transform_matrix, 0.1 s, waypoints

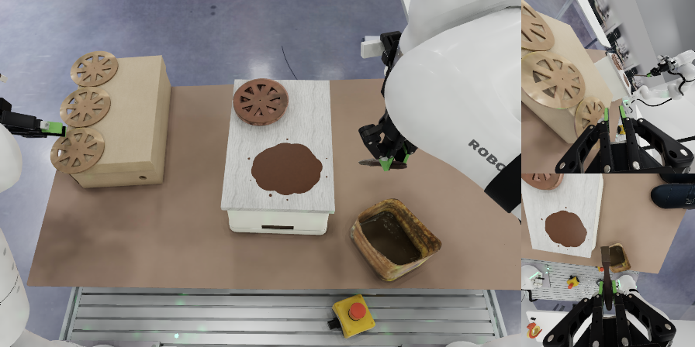R 293 -186 341, -7 -1 -100, 21 -98 -1, 20. L 470 478 192, 5 -96 -28, -35 -28 89, 28. Camera -11 0 869, 47 4 -88, 0 -100 -4
right matrix: 0.976 0.207 -0.072 0.293 0.207 -0.978 -0.009 -0.186 -0.073 -0.006 -0.997 0.341; gripper: 0.020
left matrix: 0.936 -0.348 0.047 0.470 -0.056 -0.280 -0.958 0.478 0.346 0.895 -0.282 0.192; gripper: 0.028

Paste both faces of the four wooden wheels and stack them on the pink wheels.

right matrix: 0.976 0.208 -0.065 0.293 0.208 -0.978 -0.001 -0.186 -0.064 -0.012 -0.998 0.340; gripper: 0.000
left matrix: 0.919 -0.394 0.028 0.466 -0.074 -0.239 -0.968 0.494 0.388 0.887 -0.249 0.187
